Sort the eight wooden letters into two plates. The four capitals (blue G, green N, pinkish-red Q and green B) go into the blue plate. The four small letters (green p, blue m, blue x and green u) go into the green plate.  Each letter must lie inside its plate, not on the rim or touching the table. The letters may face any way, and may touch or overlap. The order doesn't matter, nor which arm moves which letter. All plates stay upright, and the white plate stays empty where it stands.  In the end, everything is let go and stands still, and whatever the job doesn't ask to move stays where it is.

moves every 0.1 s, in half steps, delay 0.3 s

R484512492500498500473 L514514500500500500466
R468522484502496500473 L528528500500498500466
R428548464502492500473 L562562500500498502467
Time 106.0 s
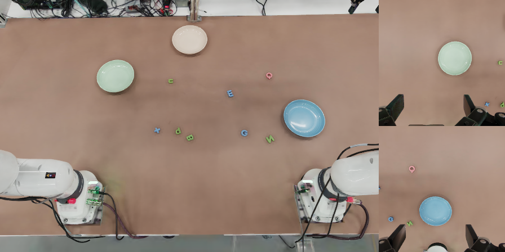C570 R646649403502599485600499502084e640594296 L373645408505600505600495503084e375593290

R396566445504490500487 L592590501500496502483
R368582423506490500500 L616614497
R357588405508490500500 L628626493
R357590395508490502500 L628630491498496502500
R359590393508490502500 L624630489498494504500
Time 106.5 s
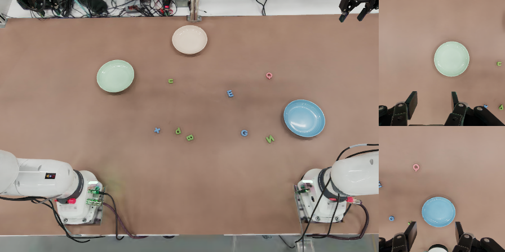C570 R637656402502599484600499507057e639593294 L381654410505600504600495504050e377593290

R363590395508490504500 L622630493498494504500
R363590399508490506500 L620628497500494504500
R363590403508490506500 L620628499500494504500
R363590405510490506500 L620628501500496504500
R363590407510490506500 L618628501500496506500
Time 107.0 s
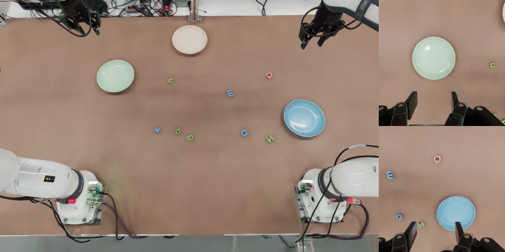C570 R609674388505599487598497517057e636591282 L406678408504600502600496505050e381594293

R363588409508490506500 L618628503500496506500
R365586409508490506500 L618628505500496506500
R365584413506490506500 L618628507500496506500
R362586417506490506500 L618628509502496506500
R360592421504490506500 L620626513502496506500
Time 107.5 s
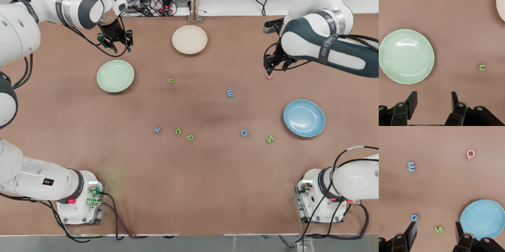C570 R585691374505600491596498526057e634591277 L427700407504600501600496508050e386597302

R356598425502490506500 L624624517502496506500
R354600427502490506500 L628624521502496506500
R354602431502490504500 L622624523502498506500
R356602435504488504500 L616626525
R356600439504488502500 L594620525
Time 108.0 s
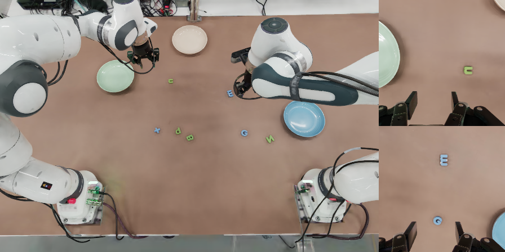C570 R556709357503600496593499536057e628592280 L452727405502600499599498510050e396607316

R352596441504490502500 L574616526
R348596443502492502500 L544600526
R344596443502492502500 L520586526
R346600445502494502500 L506562526504498504500
R350604447 L498542524504498504500
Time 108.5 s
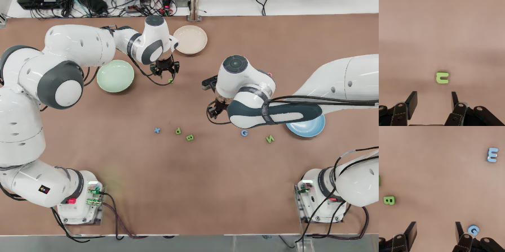C570 R531727342501600499590500544057e617597292 L471751405501600498599499511050e407622328

R374606461 L500518522506498504500
R394608475 L502504518506498504500
R430602496 L502496516506500504500
R458594508 L502494514506500504500
R476572516 L500496512506500504500
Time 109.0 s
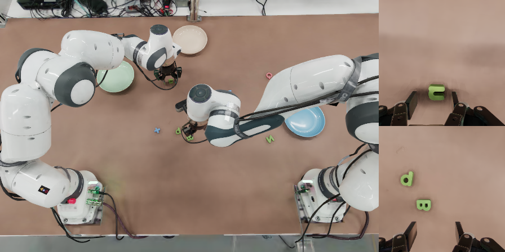C570 R506745329500600499588500548057e600609305 L473763406501600497599499512050e410630332

R486552516 L500496512506500504500
R488526514 L500498510
R488508512 L500498506
R490498510 L500500504
R490496510
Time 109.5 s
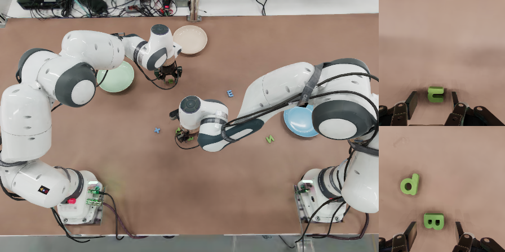C570 R501761328501600497588501548057e590620310 L473762408500600499599500512050e411630332

R492496510
R494496508
R496498506
R498498504
hold
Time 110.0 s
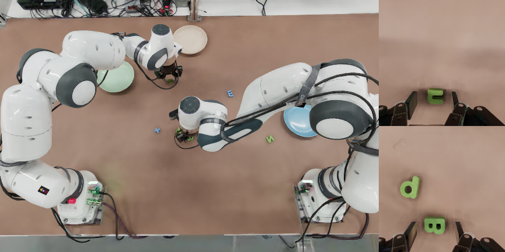C570 R500762328500600498588501547057e589621311 L473762408499600500599500512050e411630332

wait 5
R500502498 L502502500500504500500
R498504498 L502504500500508500500
R498504498 L504504500500508500500
R498504498 L504504500498506498500
R498504498 L506502500
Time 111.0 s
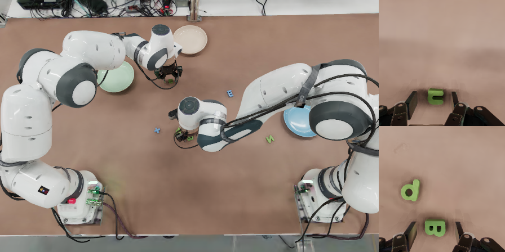C570 R499762329500600500588500547057e589621310 L473762408499600500599501511050e411630332

R500504498 L504500500
R500504498500502500460 L506500500498504498460
R500504500500502500460 L506498498498504498460
R500504500500500500460 L504498498498504498460
R500502500500500500460 L504500496498502498467
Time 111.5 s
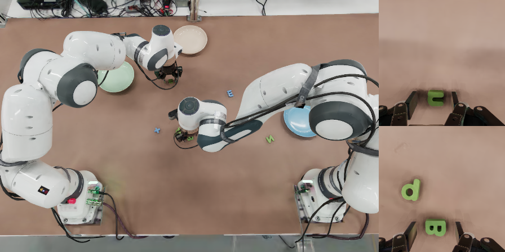C570 R499762329500600500588500547057e589621310 L473763409499600501599501510050e411631332

R500502500500500500470 L502500496498502498477
R500502500500500500470 L502500496498500498477
R500492500500500500470 L500490498498500500477
R500482500 L498480498
R500460500 L498458498
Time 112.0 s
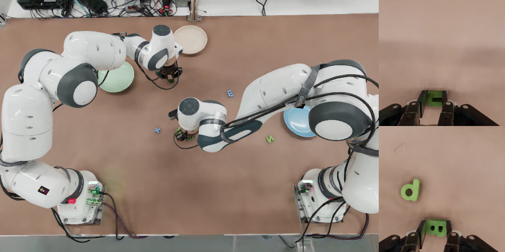C570 R499762329500600500589500546030e589621310 L473763409499600501600501508023e412631333

R500438500 L496438496
R502426498 L494428494
R508420494 L492424490
R514434490 L490442488
R518450488494500496490 L490462486
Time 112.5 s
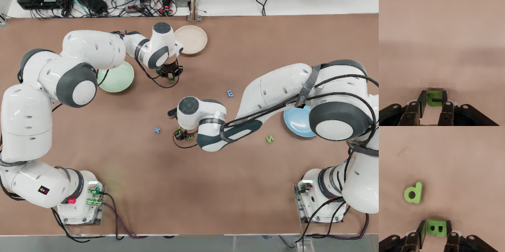C570 R498760330499600501589500546030e589621310 L474760410500600500600500508023e411630332

R520468486492502498490 L490480484
R520478484492502498490 L490490482
R520480484492502498490 L490490482
R518480482492502498490 L490490482
R518480484492500498490 L492490482
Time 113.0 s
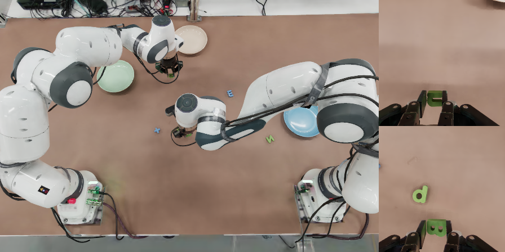C570 R497753331499600503588499547030e591618308 L474752411499600501600501508023e410627330

R516482490 L494490484
R514488496 L496490488
R508494498 L498492492
L498496496
hold
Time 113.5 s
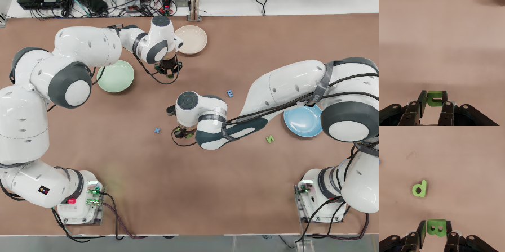C570 R498751329500600500589500546030e593616308 L473752409499600500600501508023e410626330

R496504500
R494504502 L502504504
R494502502 L502504504
R494502502 L504504506
R494502502 L504502504
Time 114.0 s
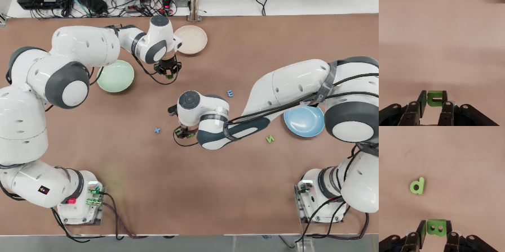C570 R500750328500600499588500547030e594615307 L473751408499600499600501508023e409624329

R494504502 L504502504
R494502502 L504502504
R494502502 L504502504
R512496506 L486494508
R530488510 L468486510
R578476520 L420476518
R622466529 L378464521
R668464533 L338466521
R696466533 L314470517
R708474531 L304480513
R710480527 L306488509
R706486525 L312494509
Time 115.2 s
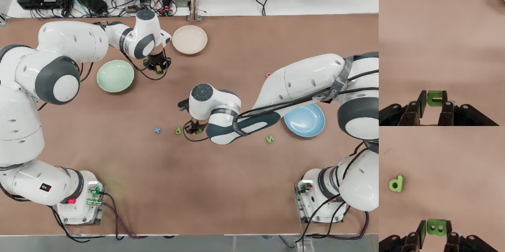C570 R513749334500600497588501547030e601610307 L457748413500600499600500508023e402621329

R702486525 L316496509
R698488525506500500490 L324500511
R696486527506500500490 L330502511
R696486529508500500490 L354516511
R694486533508500500490 L376528509
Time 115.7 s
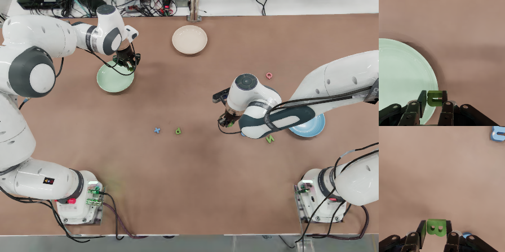C570 R549748341500600497589502546030e617599299 L420748418500600499600500508023e389615328

R694486535508500498490 L424548504
R692486535508500498490 L464564502
R688486533506500500490 L494566502
R686486533 L506560504
R680490533 L506540506
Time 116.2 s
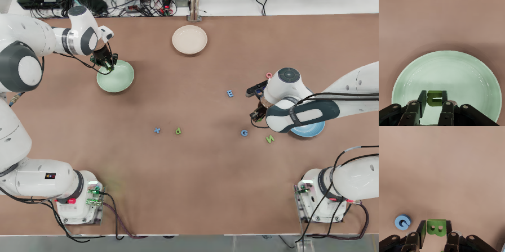C570 R584748348500600497589501546030e627594290 L394752420500600499600500509023e380615329

R674494531 L504522508
R650510527 L504508510
R628524523 L504500512
R582546512 L504500512
R546568506 L504500512
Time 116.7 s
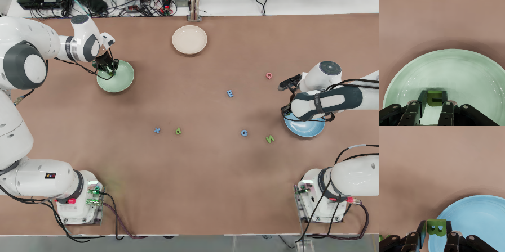C570 R618749356499600498589502546030e634592288 L393760419500600499600500509023e380618332

R518572502500496496490 L502502510
R506568500498494496490 L500502508
R502548502 L498504504
R502528508 L496506504
R500512512 L498506502
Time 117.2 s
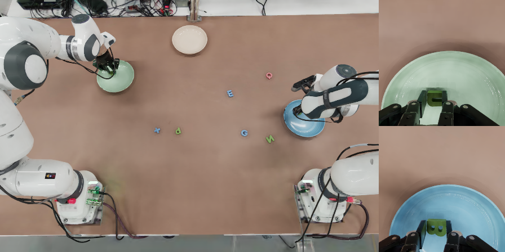C570 R631755357499600500589501545030e637594295 L394760420500600500600500508023e380618332

R500504512 L498504502
R500502510
R502504508
R500504508
R498504504
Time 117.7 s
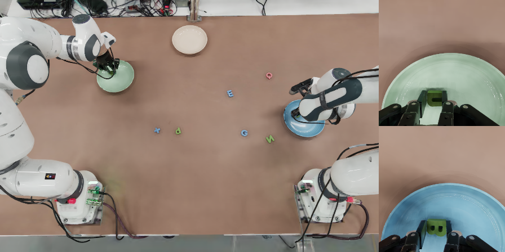C570 R631760357499600499589501546030e637596301 L394760421499600500600501508023e381619333

R496504502
R496504500
R496504500
hold
hold
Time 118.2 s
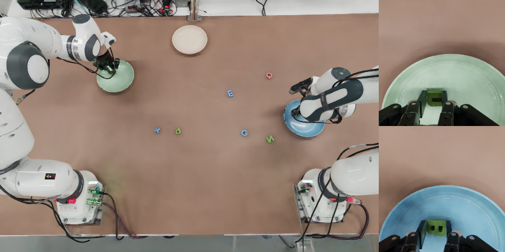C570 R632760358500600500589500546030e637596302 L394760421499600500600501508023e381619333

hold
hold
hold
R502498500500500500514 L500498498500498500514
R502498500500500500513 L500498498500498500513
R502498500500500500513 L500498498500498500513
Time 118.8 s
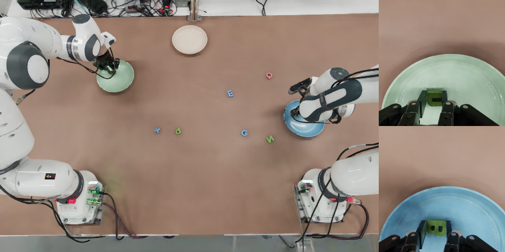C570 R631760358500600499588500547030e637596303 L394760421499600500600501508023e381619333

R502498500500500500509 L500498498500498500507
R498478500 L502480496
R496460498 L502462494
R466430486 L520432472
R436402474 L538408446500500500500
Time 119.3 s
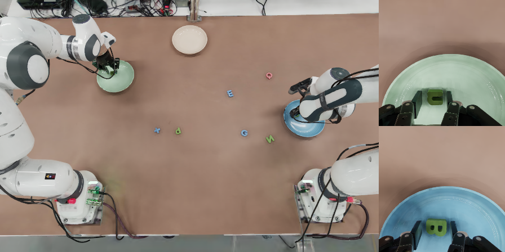C570 R631760358500600500589500546043e637596302 L394760421499600500600501508036e381618332

R384406453502496500500 L569416402498506500500
R346420437 L593432363498510498500
R326448419502494502509 L605460335496514498506
R327472407500494502509 L607478327498516500507
R333486409500494502509 L603488331500520500506
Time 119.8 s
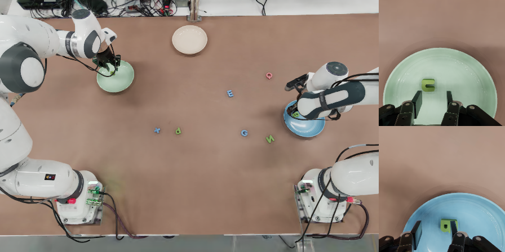C570 R622752358501600499588500548042e635593293 L400751417499600501600501507036e383613327

R336490415498496502500 L599492337502522500500
R342496425498496502500 L597490341502522500500
R342502435498496502500 L595488343502524500500
R364528447 L595486345504524500500
R386556457494496500500 L595486347504524500500
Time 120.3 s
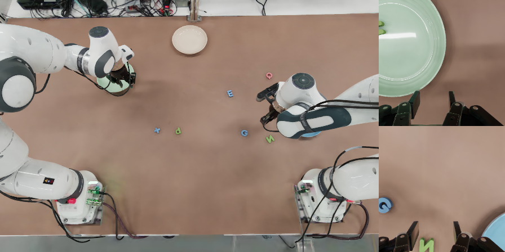C570 R589748344501600501585499553051e629592284 L422749390500600499600500495042e388603313

R428578474494498500500 L593486349504524500500
R456592486492498502500 L593486351504522500500
R478582492492500502500 L589494359504520500500
R490566498494502502500 L585500366504518500500
R492538500 L567524390504514500500
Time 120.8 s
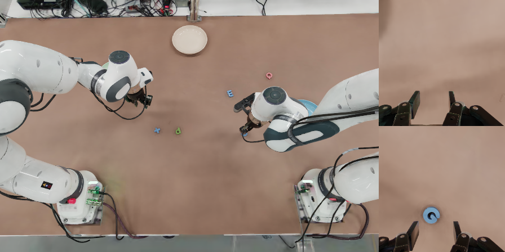C570 R568752335501600503583498556051e623595291 L442749362500600498598500480042e393598302

R490516500 L551544414504512500500
R492502500 L524560450504508500500
R492496500 L508574476502506502500
R496496500 L500572494
R498496500 L496562504
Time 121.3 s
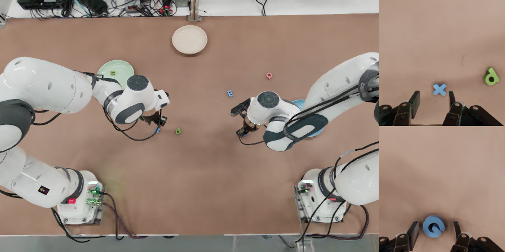C570 R567762335500600500583500555051e617600303 L458751340500600499596499471042e398598297

L502542506
L506522508
L510510506
L508504506504504500500
L506502506504504500500
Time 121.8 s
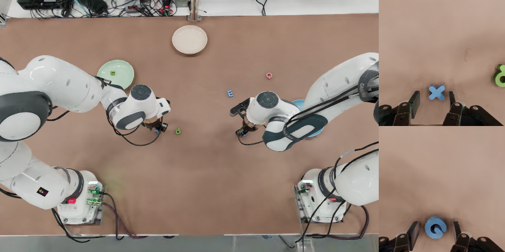C570 R566762335500600500583500555051e617600303 L457761338500600498596500470042e402602304

L504502506504504500500
L504504504
L504504502
L502504500
L502504500
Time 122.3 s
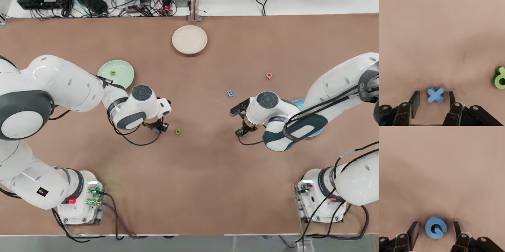C570 R566762335500600500583500555051e617600303 L458762338500600500595500470042e403602305

hold
hold
hold
hold
hold
